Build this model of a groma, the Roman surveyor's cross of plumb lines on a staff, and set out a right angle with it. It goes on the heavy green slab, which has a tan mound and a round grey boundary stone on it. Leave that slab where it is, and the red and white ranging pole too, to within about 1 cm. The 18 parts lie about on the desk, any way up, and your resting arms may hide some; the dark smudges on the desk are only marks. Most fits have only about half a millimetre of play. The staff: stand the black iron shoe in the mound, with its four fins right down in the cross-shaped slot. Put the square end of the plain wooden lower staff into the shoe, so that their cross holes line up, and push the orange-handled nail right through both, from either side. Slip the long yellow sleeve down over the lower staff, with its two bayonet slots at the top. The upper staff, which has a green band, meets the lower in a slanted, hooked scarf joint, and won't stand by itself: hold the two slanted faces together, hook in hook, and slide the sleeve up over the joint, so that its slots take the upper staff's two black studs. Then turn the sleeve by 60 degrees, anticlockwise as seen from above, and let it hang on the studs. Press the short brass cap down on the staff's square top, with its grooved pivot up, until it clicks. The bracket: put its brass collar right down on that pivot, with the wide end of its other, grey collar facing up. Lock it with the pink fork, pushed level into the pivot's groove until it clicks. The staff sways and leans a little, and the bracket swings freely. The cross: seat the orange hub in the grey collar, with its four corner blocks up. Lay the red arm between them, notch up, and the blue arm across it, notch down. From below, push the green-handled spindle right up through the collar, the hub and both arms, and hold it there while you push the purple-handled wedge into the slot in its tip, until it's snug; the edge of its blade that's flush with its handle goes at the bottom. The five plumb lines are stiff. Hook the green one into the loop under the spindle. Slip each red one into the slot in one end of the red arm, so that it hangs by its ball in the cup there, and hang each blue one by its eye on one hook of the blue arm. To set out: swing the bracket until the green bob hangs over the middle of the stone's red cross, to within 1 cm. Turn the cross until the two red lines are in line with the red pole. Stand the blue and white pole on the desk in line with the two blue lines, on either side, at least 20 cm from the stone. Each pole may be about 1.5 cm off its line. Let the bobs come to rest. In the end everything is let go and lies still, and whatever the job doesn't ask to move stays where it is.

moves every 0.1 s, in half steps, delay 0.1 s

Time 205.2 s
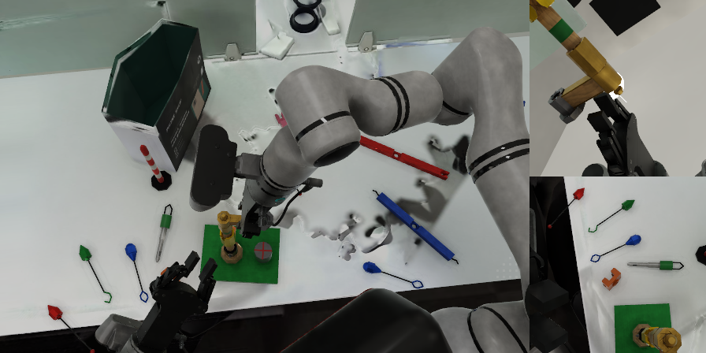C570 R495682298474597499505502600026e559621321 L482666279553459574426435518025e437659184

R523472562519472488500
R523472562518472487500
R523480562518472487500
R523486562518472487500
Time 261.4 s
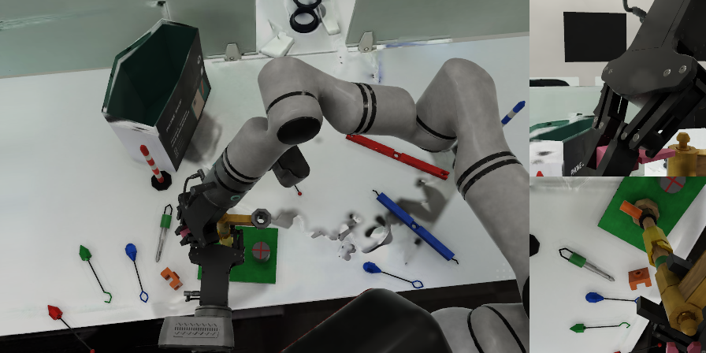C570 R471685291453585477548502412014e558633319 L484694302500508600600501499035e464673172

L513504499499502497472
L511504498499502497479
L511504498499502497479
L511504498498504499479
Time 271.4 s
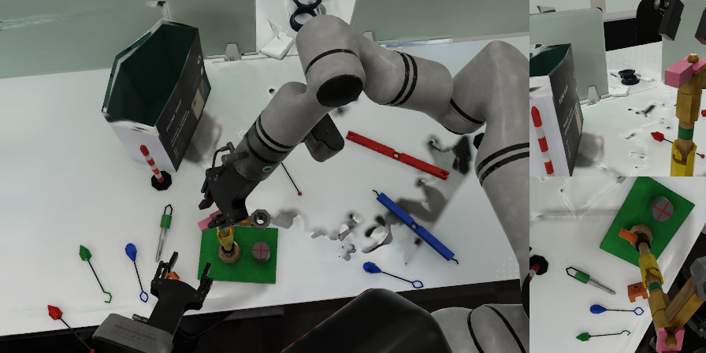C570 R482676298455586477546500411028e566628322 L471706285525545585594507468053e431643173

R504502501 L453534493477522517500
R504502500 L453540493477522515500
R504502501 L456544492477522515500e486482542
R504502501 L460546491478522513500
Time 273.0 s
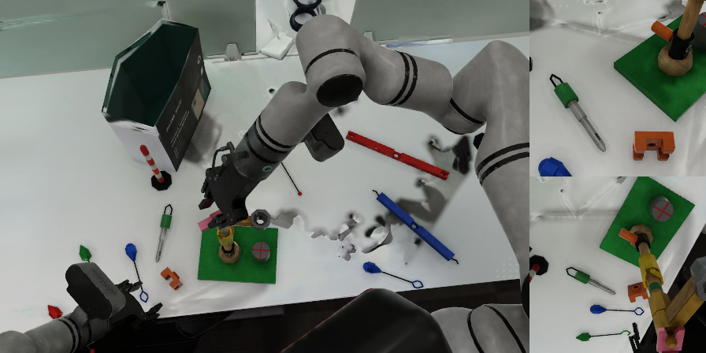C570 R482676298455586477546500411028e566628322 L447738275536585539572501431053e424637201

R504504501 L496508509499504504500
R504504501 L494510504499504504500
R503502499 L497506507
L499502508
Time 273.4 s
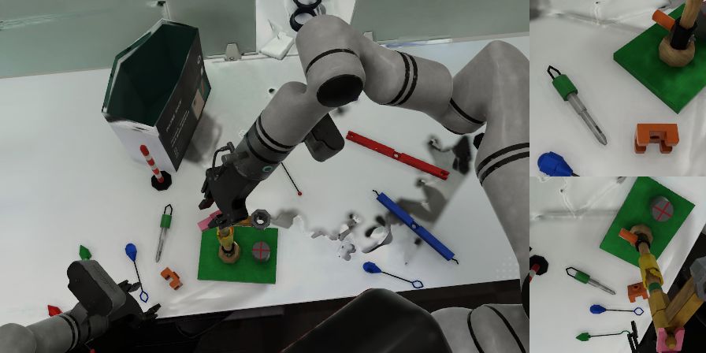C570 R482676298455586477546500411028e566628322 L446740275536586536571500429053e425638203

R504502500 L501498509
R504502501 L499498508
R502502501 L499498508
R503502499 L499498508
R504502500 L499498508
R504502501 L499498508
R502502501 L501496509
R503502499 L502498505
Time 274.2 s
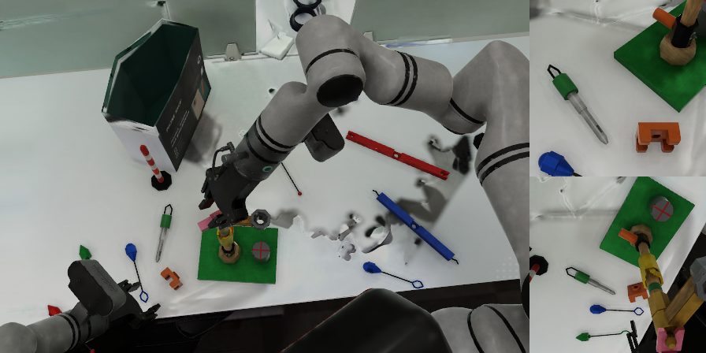C570 R482676298455586477546500411028e566628322 L446741275535587536570501429053e425639204

R504502500 L501498503
R504502501
R502502501
R503502499
R504502500 L522508521
R504502501 L540514536
R502502501 L546514541500502500500
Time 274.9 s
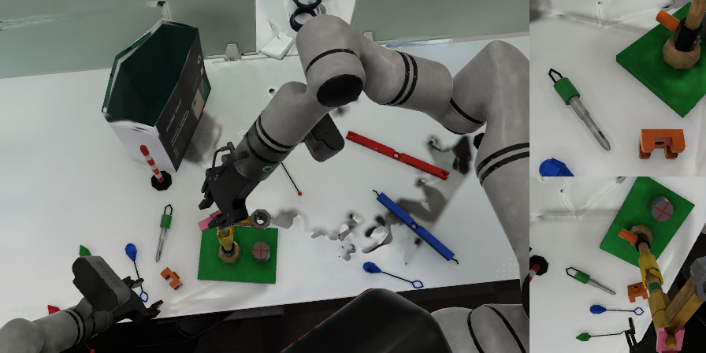C570 R482676298455586477546500411028e566628322 L447741277535587536571501429053e426639205

R503502499 L528510528
R504502500 L518514520
R504502500 L514522514
R502502501 L517520513
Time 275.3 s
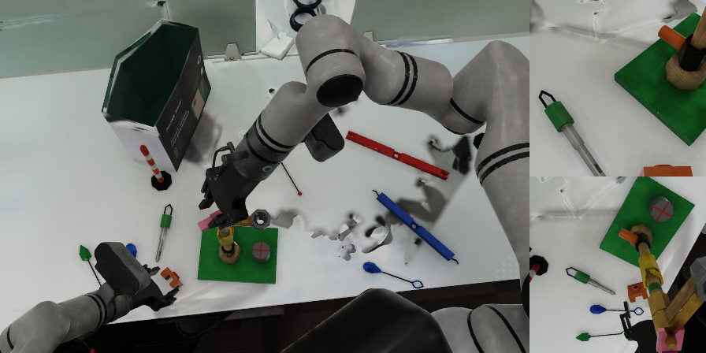C570 R482676298455586477546500411028e566628322 L454744284535587536570501429053e428642211

R502502501 L513516511
R504502500 L509512510
R504504500 L509512510
R502502501 L506508507
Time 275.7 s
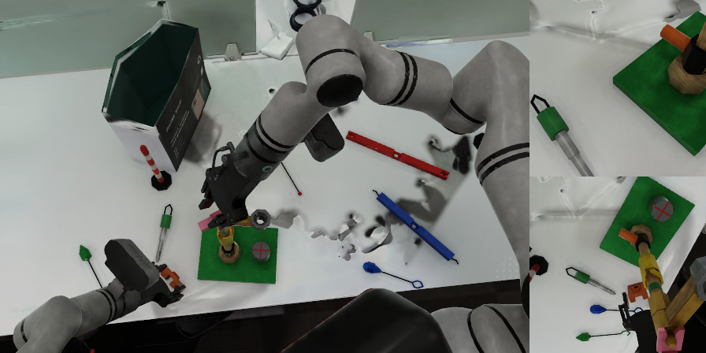C570 R482676298455586477546500411028e566628322 L456747285535587536570501429053e430644214

R502502501 L505508504
R504502500 L502512505
R504502500 L504512506
R503502499 L505506504499500497460
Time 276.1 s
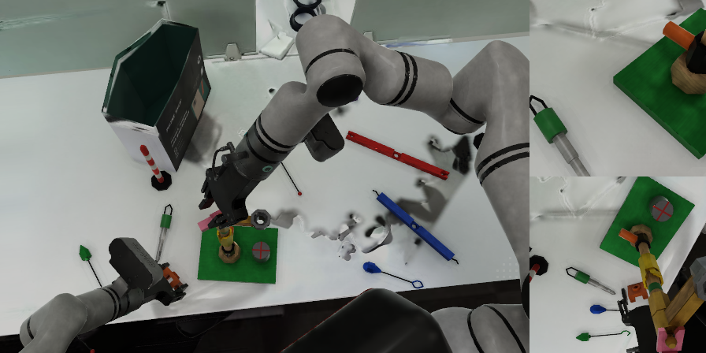C570 R482676298455586477546500411028e566628322 L457750287535587535570501429053e432646215

R502502501 L503502503499500497460
R504504501 L501500503500500500460
R504504500 L502500501500500500461
R503502499 L502498501500500500461
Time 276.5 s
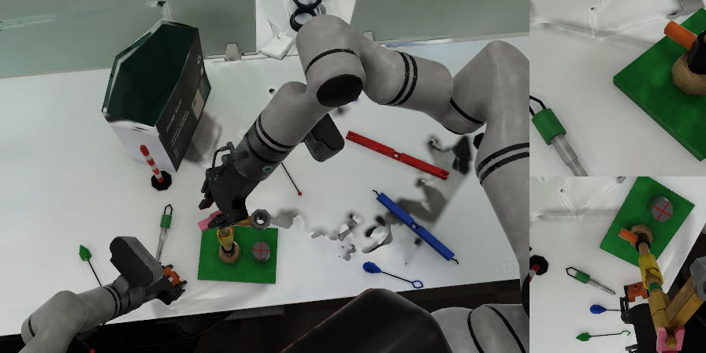C570 R482676298455586477546500411028e566628322 L458750287536587535570500429039e433647216

L500500500500500500461
R504502501
R504502501
R502502501
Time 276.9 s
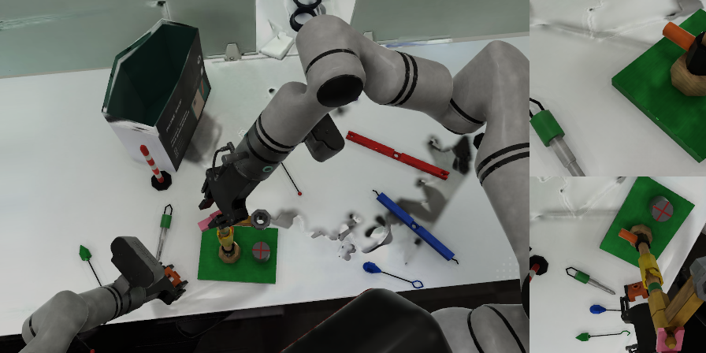C570 R482676298455586477546500411028e566628322 L458750287536587535570500428039e433647216

hold
R504502500
R504502500
R503502499
R502502501
R504504501
R504502500
R503502499
R502502501
R504502501
R499488519
R495474536
R495442524492496510500 L500470500
R499416502484492520500 L500440500
R510418491481494523500 L492424503
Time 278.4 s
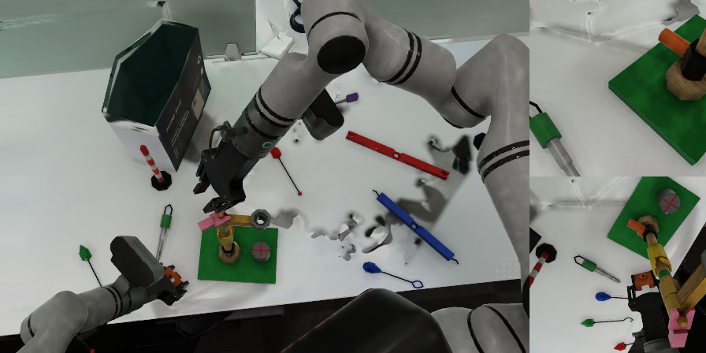C570 R480667302451582472549500413029e567626323 L459746286537586534570499429039e431644215

R519428484480494524500 L489426502
R529444479481492527500 L490458503
R534456479481492527500 L493488502
R543472478479492526500
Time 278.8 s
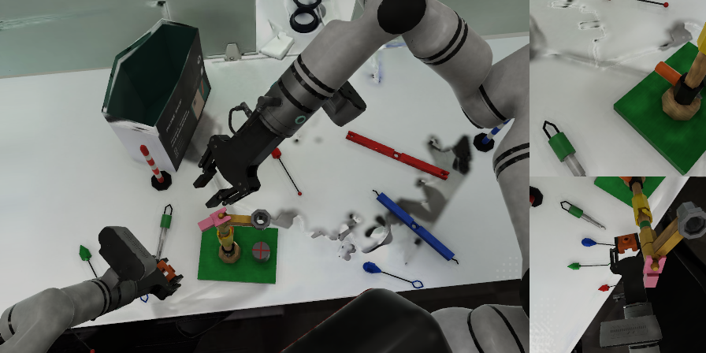C570 R484652298438566458555498416029e576630323 L458735287536586535570500429039e427635214

R546480475479492526500
R551498472479494526500
R549506472481494523500
R538510478484496515500e529562464
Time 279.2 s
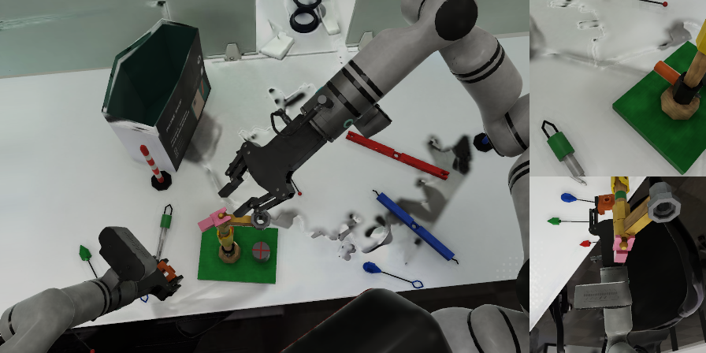C570 R493648293429546447560500420029e588642319 L458735287536587535570500429039e427635214

R528512483489496511500e518550468
R525516484492496510500
R523514485493498508500
R519512488493498506500
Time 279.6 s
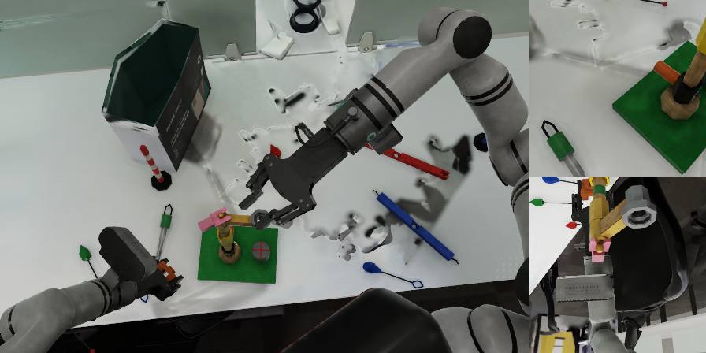C570 R498650290427537442562500422029e592651313 L458735287536587535570500429039e427635214

R515510489496498505500
R514508490496498505500
R514506490496498505500
R512508492494500504500
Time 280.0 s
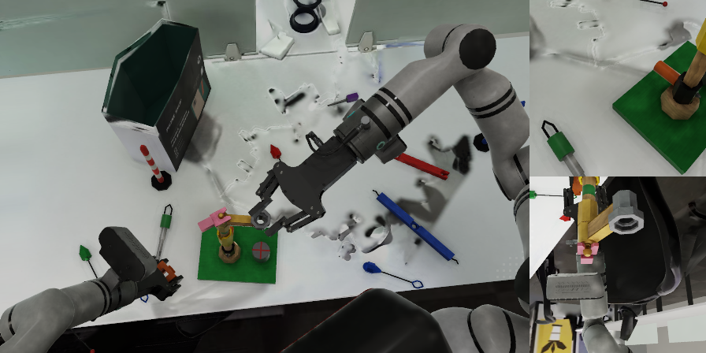C570 R502652288426531440563500422029e595656309 L458735287536587535570500429039e427635214

R512508492496498505500
R509506493
R503502497
hold
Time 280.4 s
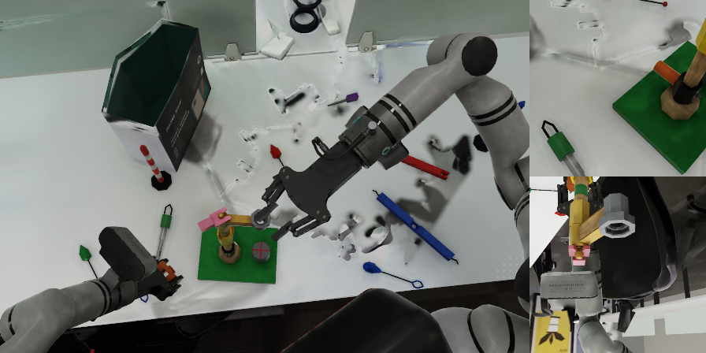C570 R503653287426528439564501423029e596658306 L458735287536587535570500429039e427635214

hold
L496480505507512509490
L494460511514524518490
L489452517517526522490
L487454517517526522490
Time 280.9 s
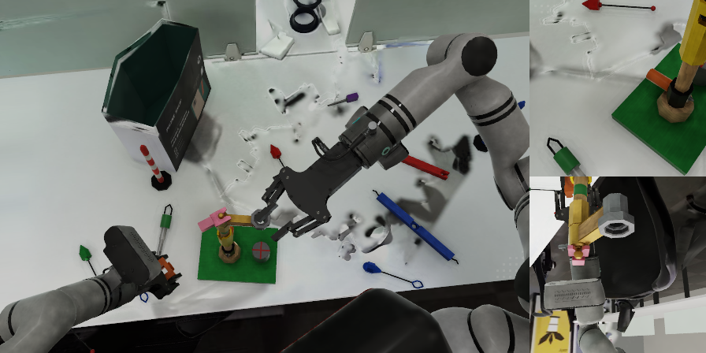C570 R504653287426528439564501423029e596658306 L458730288533587537561510422039e425630213

L488454515517528522490
L490454515517526522490
L492456514517526522490
L494456515517526522490e495478485
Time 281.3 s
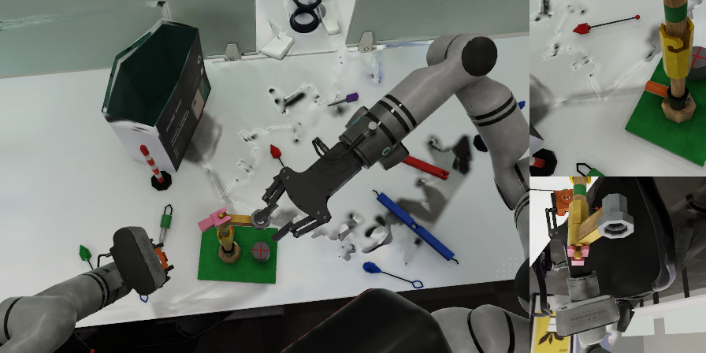C570 R504653287426528439564500423029e596658306 L456721291527587542541529414039e424622212

L494456517518526520490e495482485
L496458516518526520490
L498460516516526521490
L501458520517528522490
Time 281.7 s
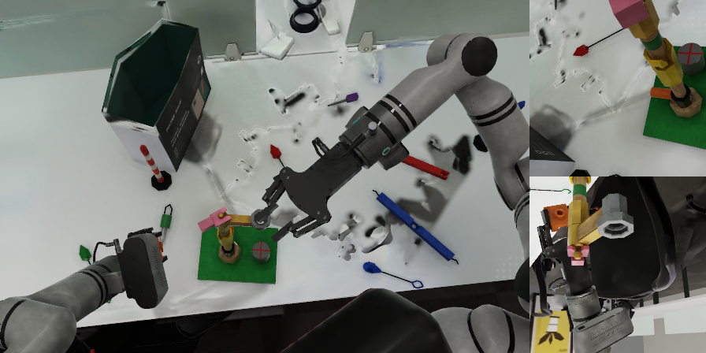C570 R504653287426528439564500423029e596658306 L456712294523585548518545412040e423617210

L503458520517526522490
L506458519518526520490
L507458520518528520490
L506460517517526522490
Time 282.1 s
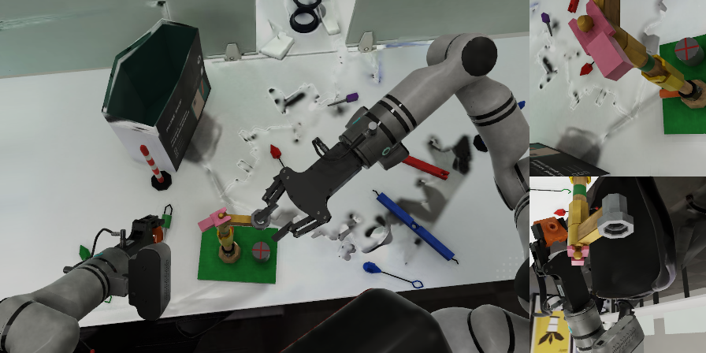C570 R504653287426528439564500423029e596658306 L457704298521581554493556418040e423612209

L510458519518526520490
L512460519518526520490
L514462518518526520490
L519462518517528522490
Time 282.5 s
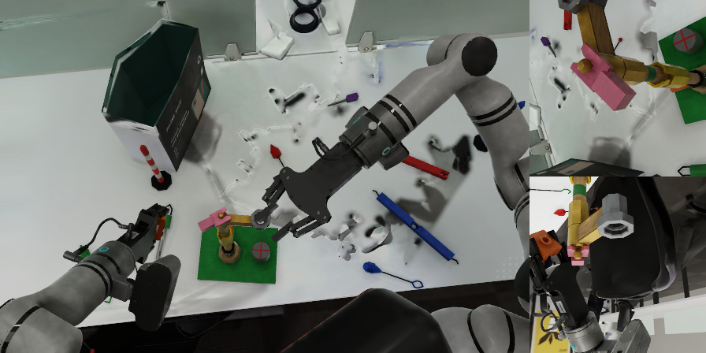C570 R504653287426528439564500423029e596658306 L460696301520577560468563430040e423609209

L518464515517526522490e498498493
L520462516518526520490e498500493
L520470510516526519490
L522470510516526521490
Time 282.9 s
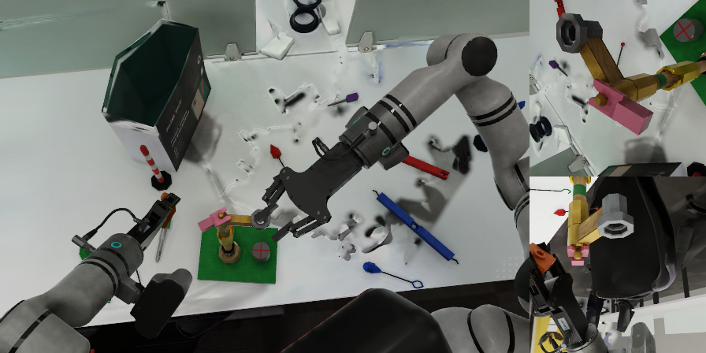C570 R504653287426528439564500423029e596658306 L464688304522572566445565447040e423607208

L527466513518526520490
L527466513518526520490
L529470509517528522490
L529472507518528520490
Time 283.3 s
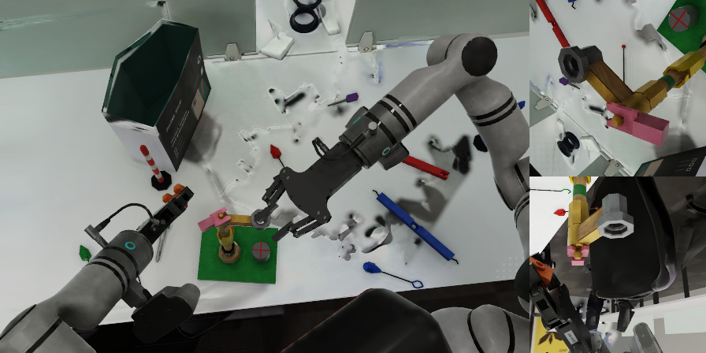C570 R504653287426528439564500423029e596658306 L469682306524567570427560467040e423606208

L532474506518526520490
L533476504518526520490
L536480501516526519490
L537484499516526519490
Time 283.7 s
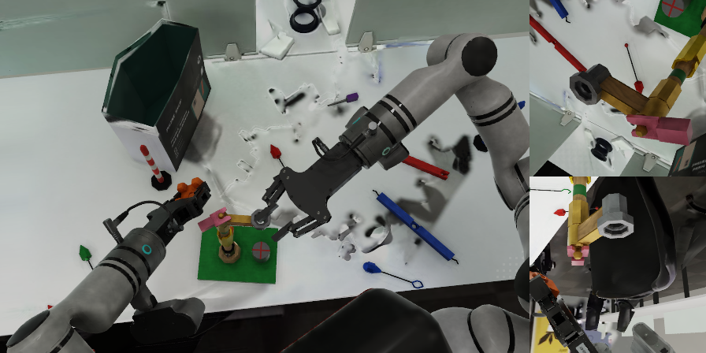C570 R504653287426528439564500423029e596658306 L476677307529562573414551491039e423606208

L539484498517528522490
L540486496516526519490
L541488494516526519490
L541492494516528519490
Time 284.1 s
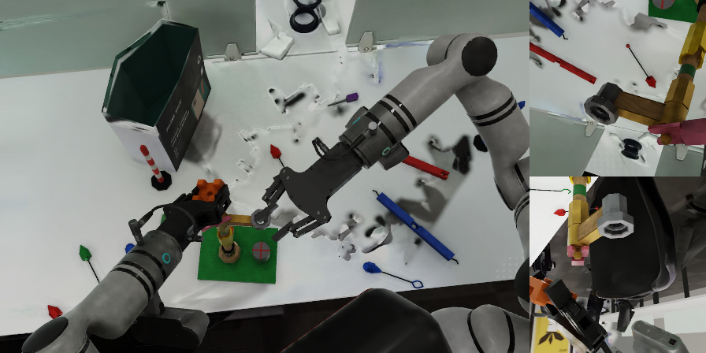C570 R504653287426528439564500423029e596658306 L484674307534558574408536514039e423607208

L541496492516528519490
L543498488516526519490e499524504
L544502485516526519490e497528503
L542506486516526519490
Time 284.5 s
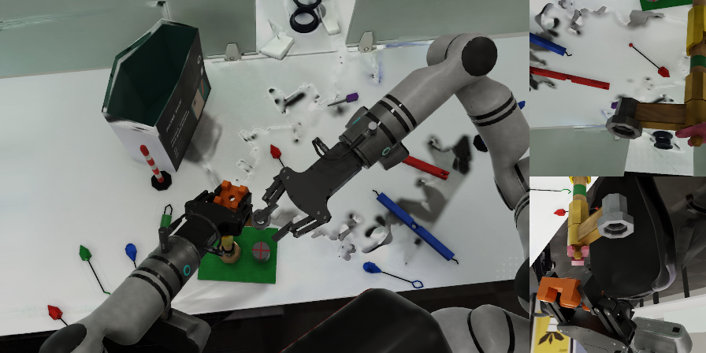C570 R504653287426528439564500423029e596658306 L492672305540554574408521535039e423609209

L537508486515524516490
L533508487512520513490
L528508489509516510490
L517504494504510506490
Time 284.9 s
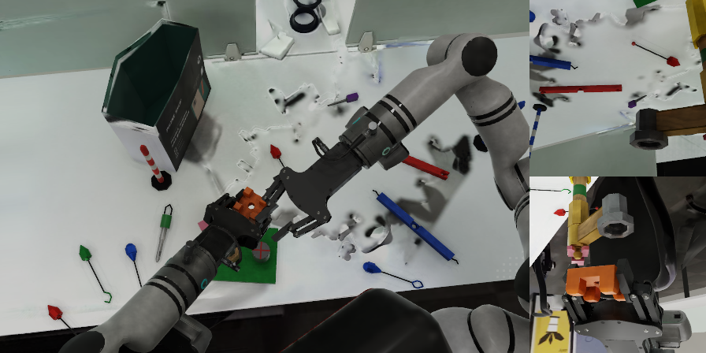C570 R504653287426528439564500423029e596658306 L500673302546552572415503553039e423613211

L510508495503504503490
L507510498503504503490
L508514497503504503490
L505514498503504503490
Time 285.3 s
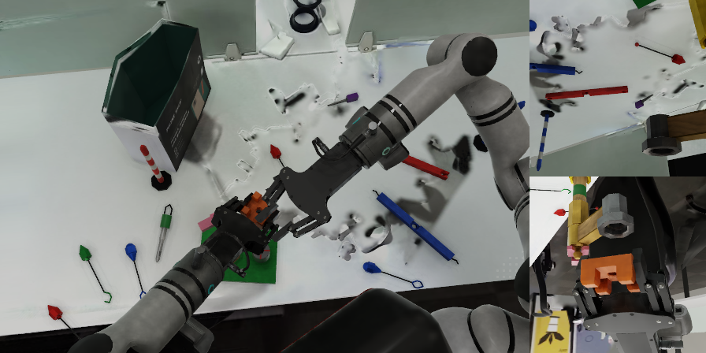C570 R504653287426528439564500423029e596658306 L502675301548551571418499557039e423615211

L505516498501504503490
L504514500501504503490
L502508501
hold
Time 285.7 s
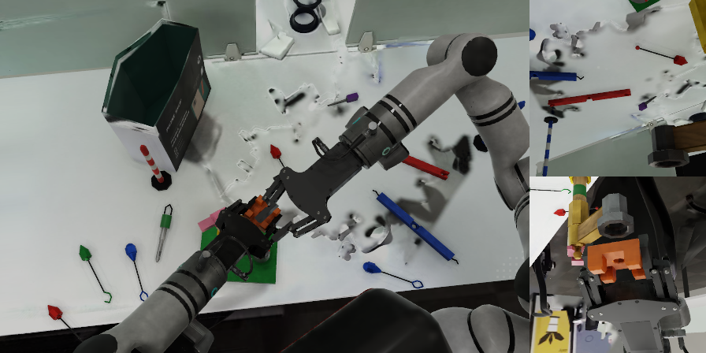C570 R504653287426528439564500423029e596658306 L503677300549551570419496559039e423617212

hold
hold
L497506503
L494512504500498500490
L497510503
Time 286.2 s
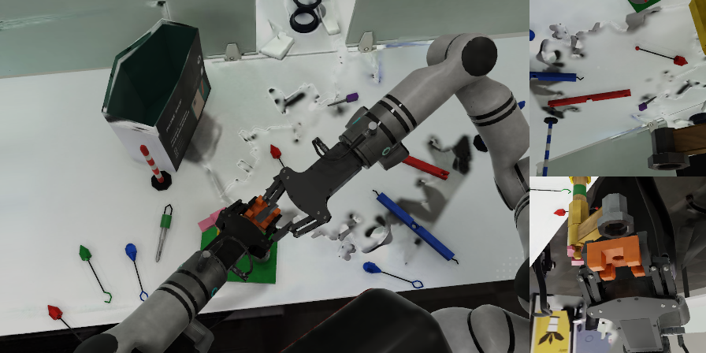C570 R504653287426528439564500423029e596658306 L503678301549551570419496559039e423618212

L499506502
L497506501
L497508501
L498510499
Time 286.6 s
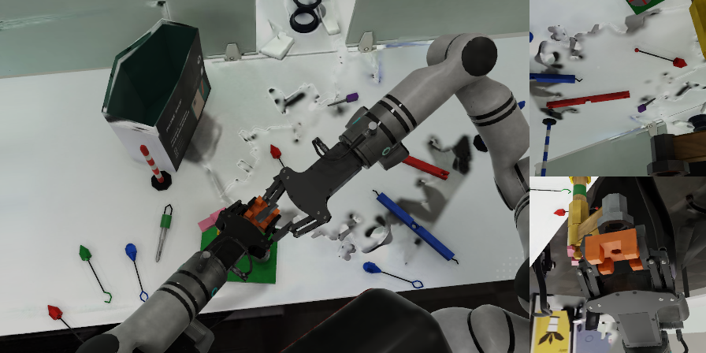C570 R504653287426528439564500423029e596658306 L503680301549551571419496559039e423620212

L500510500
L497510501
L497506501
hold
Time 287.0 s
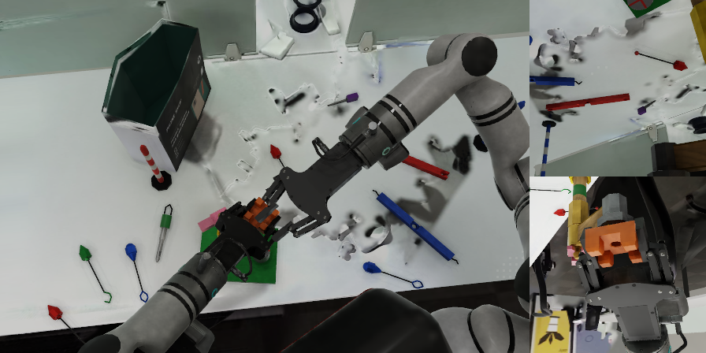C570 R504653287426528439564500423029e596658306 L503681301549551571419496559039e423621212

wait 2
L500502500
L500506500
L500506500
L500506500
L497504501
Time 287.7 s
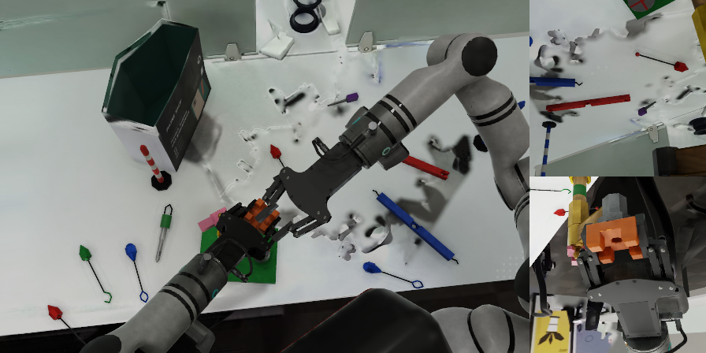C570 R504653287426528439564500423029e596658306 L503682301549551571419496559039e423623211

L497504501
hold
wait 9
L500500500500498500516
L500500500500498500516
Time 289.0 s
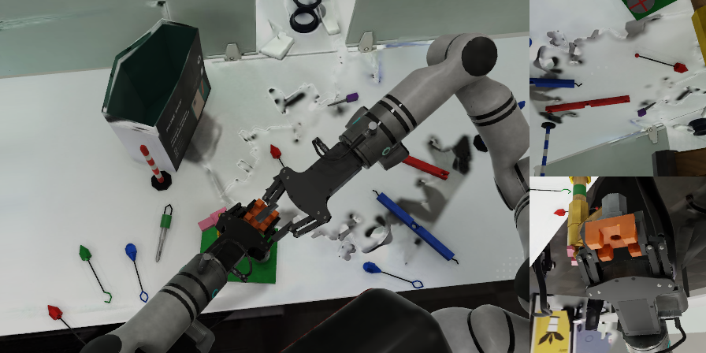C570 R504653287426528439564500423029e596658306 L503683301548551571419496558040e423623211

L501500498500500500513
L503498499
hold
hold
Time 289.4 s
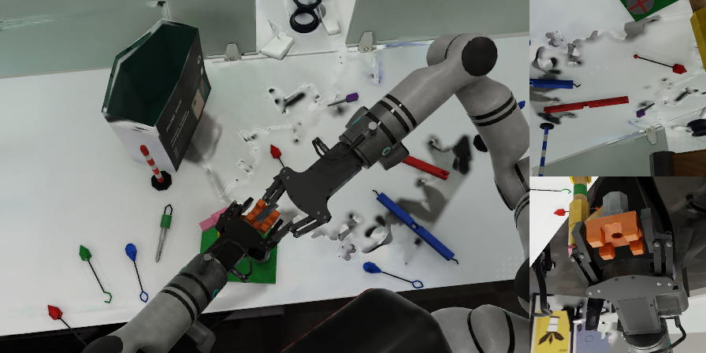C570 R504653287426528439564500423029e596658306 L502683301548551571419496558053e423623211

hold
L490488486
L481478471
L477474465
L474474467
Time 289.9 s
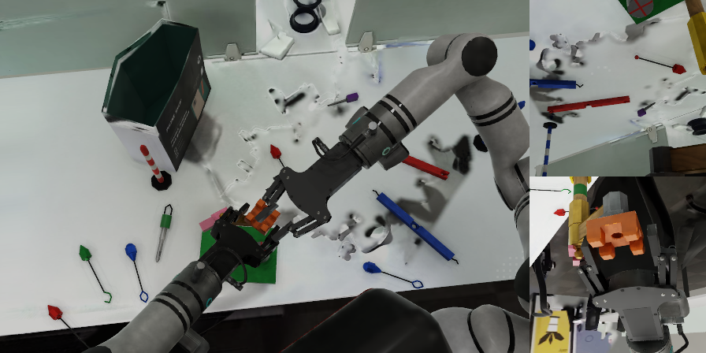C570 R504653287426528439564500423029e597658306 L501680297549551571419496559053e422620207

R514518520501508492500 L484486481
R525538542502516484500 L491496496
R529544547503518482500
R531542548503518482500
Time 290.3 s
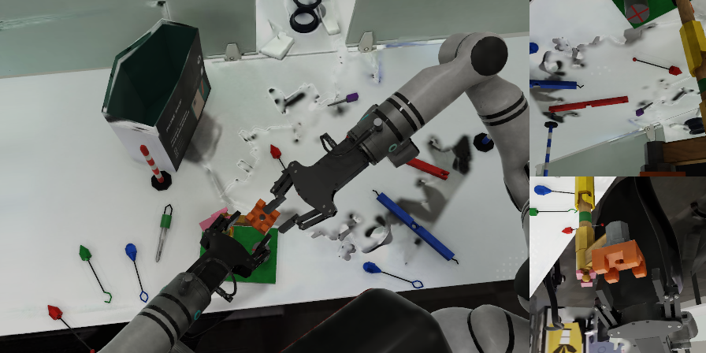C570 R507657292424533444558496419029e600657305 L498678294548551571419496558053e421616203

R532544551503518480500
R531542548505516482500
R531542548505516482500
R532544551503518480500
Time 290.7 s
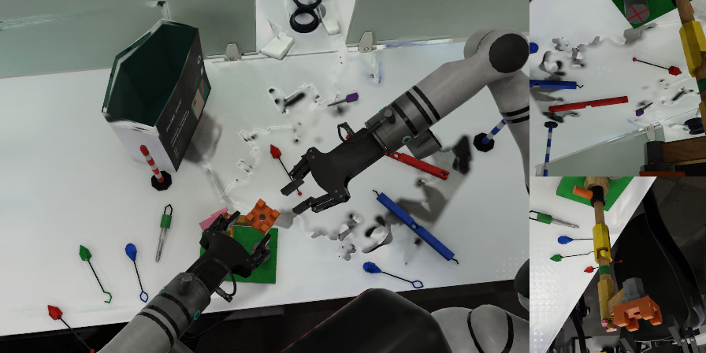C570 R513666301423544454547491412029e606655304 L498678294548551571419496558053e421616202

R531542548503518482500
R529542547503518482500e510496495
R530544552503518482500e508496497
R529542547505516482500
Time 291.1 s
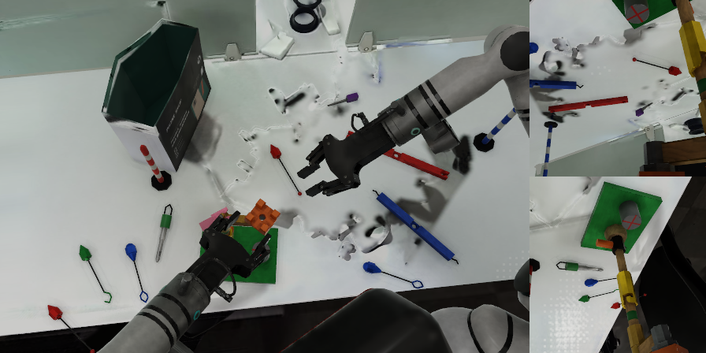C570 R519675311424555465534487407029e610653303 L498678294548551571419496558053e421616202

R532542546503516482500
R533544549503518482500
R531542548503518482500
R531542548503516482500
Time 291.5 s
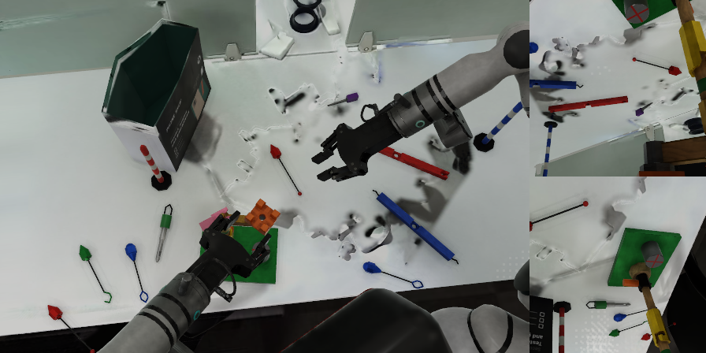C570 R525684321428565475520485403029e612652303 L498678294548551571419496558053e421616202

R530542550505516482500
R529540547505516482500
R531542548503516482500
R532544551503518480500
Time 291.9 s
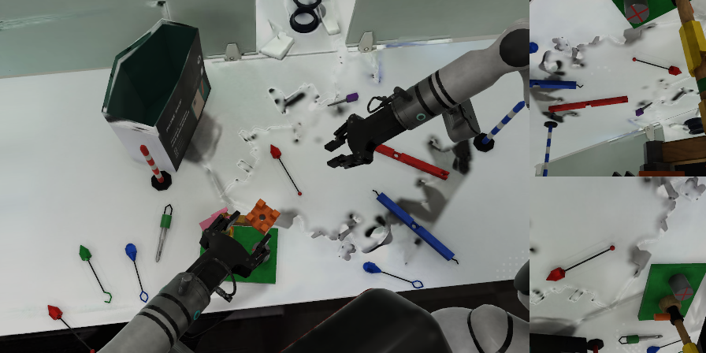C570 R532693331435574484507485401029e613650303 L498678294548551571419496558053e421616202

R529538547505516482500
R529538547505516482500
R530542550503518482500
R528538549505516482500
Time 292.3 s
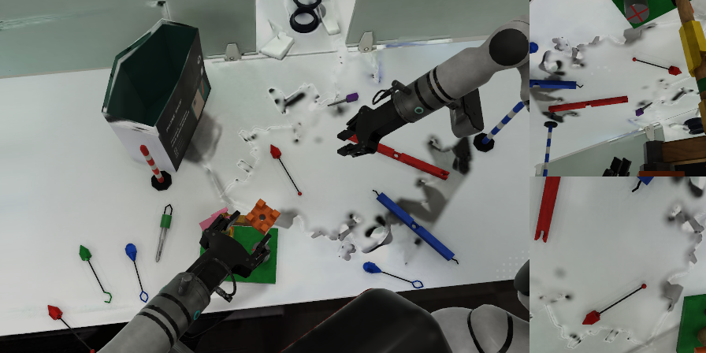C570 R538702340444583493492486401029e612649304 L498678294548551571419496558053e421616202

R528538549505516482500
R530540550505516482500
R529538547505516482500
R526538549505516482500
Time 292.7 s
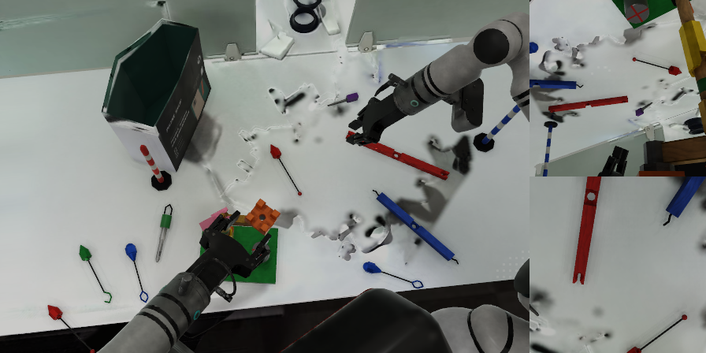C570 R545711350455589501478490403029e610648307 L498678294548551571419496558053e421616202

R526538549505514482500
R524534543502514484500
R513520527501508492500
R509516523503506493500
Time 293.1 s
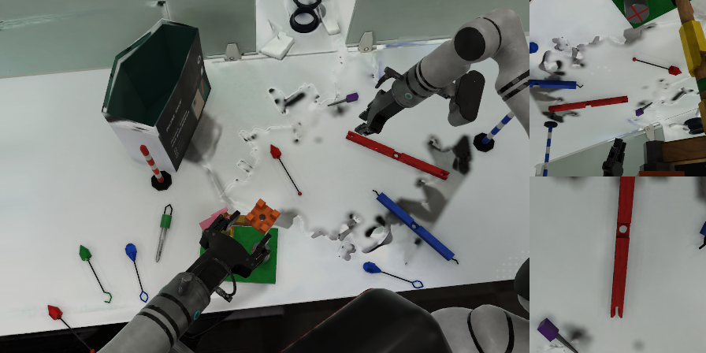C570 R551718359467594507467495406029e607647309 L498678294548551571419496558053e421616202

R512520524504508491500
R509518523503506493500
R508514518500504494500
R505510515501504496500
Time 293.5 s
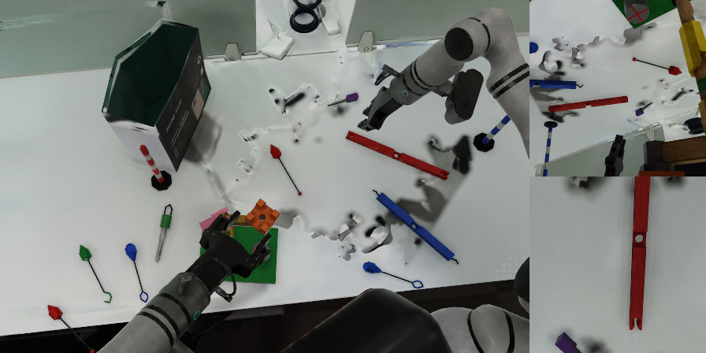C570 R553721363472595509463498407029e604647311 L498678294548551571419496558053e421616202

R503508514501504496500
R505510510501504496500
R504508512501502496500
R505508510501502496500
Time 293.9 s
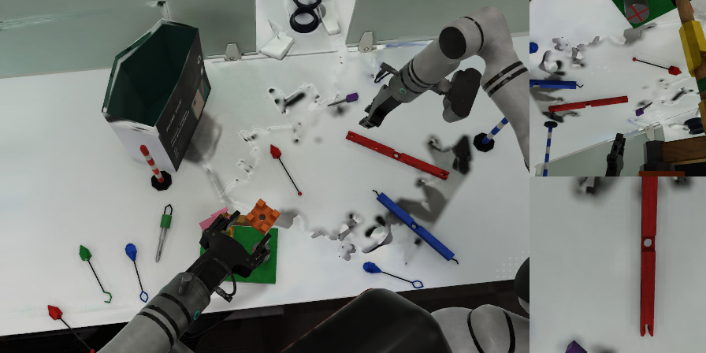C570 R555724365475596510459499409029e602647312 L498678294548551571419496558053e421616202

R502506511
R500504506
hold
hold
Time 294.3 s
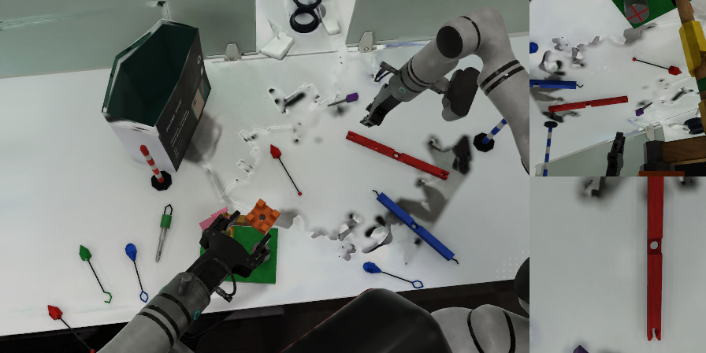C570 R556725367477597511458500409029e602648312 L498678294548551571419496558053e421616202

hold
R512526496
R526552488
R535562481
R532560482
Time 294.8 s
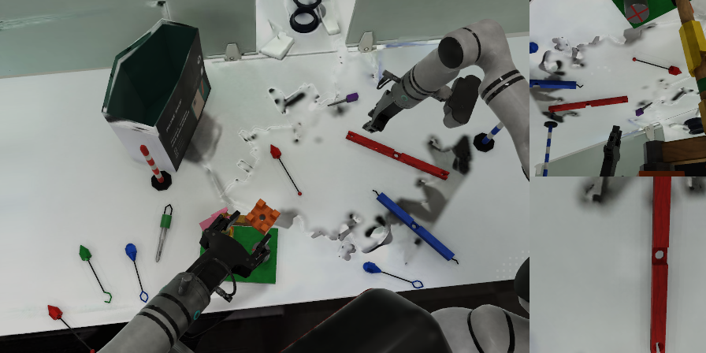C570 R558730366476596512459501409029e603649310 L498678294548551571419496558053e421616202

R530560484
R527554485
R517534489
R506530496
